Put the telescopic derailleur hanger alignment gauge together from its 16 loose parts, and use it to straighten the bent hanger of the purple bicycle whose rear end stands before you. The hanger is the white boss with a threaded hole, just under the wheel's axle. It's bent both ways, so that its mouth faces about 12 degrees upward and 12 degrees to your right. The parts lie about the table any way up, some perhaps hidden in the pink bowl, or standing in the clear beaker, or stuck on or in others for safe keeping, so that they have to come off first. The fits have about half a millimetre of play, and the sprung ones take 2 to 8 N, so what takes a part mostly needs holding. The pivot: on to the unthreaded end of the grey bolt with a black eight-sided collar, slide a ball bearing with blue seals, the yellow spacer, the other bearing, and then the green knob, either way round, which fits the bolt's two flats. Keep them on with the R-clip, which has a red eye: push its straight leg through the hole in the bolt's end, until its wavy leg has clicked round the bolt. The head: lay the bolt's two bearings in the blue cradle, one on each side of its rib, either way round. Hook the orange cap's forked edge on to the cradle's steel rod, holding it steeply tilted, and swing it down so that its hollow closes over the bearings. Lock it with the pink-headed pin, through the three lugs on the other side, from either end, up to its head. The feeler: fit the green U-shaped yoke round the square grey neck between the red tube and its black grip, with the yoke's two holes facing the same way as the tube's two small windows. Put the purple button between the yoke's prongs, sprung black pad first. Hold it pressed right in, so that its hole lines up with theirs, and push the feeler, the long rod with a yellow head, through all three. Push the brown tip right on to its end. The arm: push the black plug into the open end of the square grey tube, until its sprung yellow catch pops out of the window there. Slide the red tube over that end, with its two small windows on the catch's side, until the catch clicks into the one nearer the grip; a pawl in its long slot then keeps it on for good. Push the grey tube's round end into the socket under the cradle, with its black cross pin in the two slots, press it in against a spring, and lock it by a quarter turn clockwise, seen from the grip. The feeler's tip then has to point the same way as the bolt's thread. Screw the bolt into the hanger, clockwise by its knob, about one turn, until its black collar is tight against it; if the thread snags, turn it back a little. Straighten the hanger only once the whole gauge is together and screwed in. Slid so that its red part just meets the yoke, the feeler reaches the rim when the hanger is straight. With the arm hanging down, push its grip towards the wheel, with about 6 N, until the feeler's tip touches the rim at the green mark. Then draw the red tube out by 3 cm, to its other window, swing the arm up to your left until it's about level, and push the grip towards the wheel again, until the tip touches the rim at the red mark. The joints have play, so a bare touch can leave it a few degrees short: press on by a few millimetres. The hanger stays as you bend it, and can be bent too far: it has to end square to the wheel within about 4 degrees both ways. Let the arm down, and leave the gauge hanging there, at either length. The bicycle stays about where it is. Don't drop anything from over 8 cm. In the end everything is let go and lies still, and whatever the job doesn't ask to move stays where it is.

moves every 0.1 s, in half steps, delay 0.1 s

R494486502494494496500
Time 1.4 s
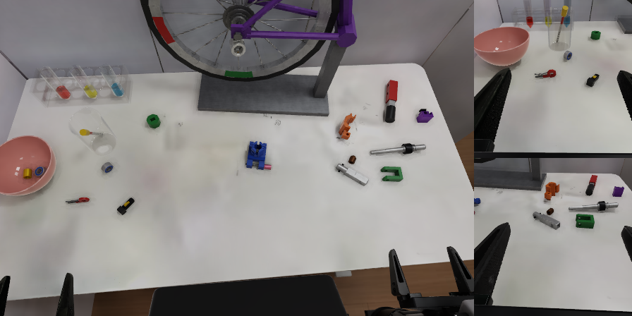C565 R583637269496505600600501504098 L416635259494501600600504506098

R486470503490490491500
R473438517479480483500
R466416528467476476500
R455408552459470476500
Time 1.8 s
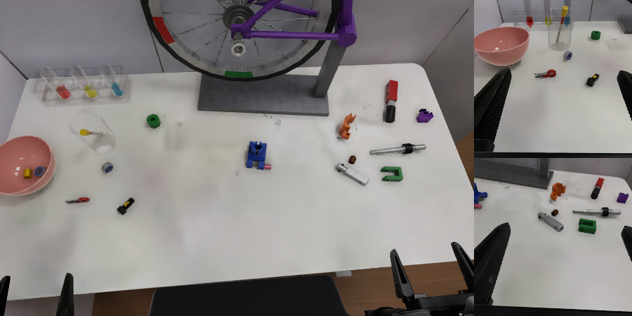C565 R579629270487512598599492514098 L416635259494501600600504506098

R454416572457470474500
R449432591455468472500
R434440607455460472500
R414460620455452472500
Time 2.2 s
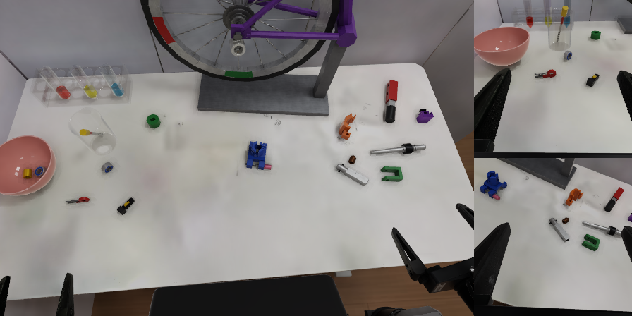C565 R572612280473535590592480535098 L416635259494501600600504506098

R407474631453452474500
R405504633455454476489
R405524633459456476488
R407552627461458478486
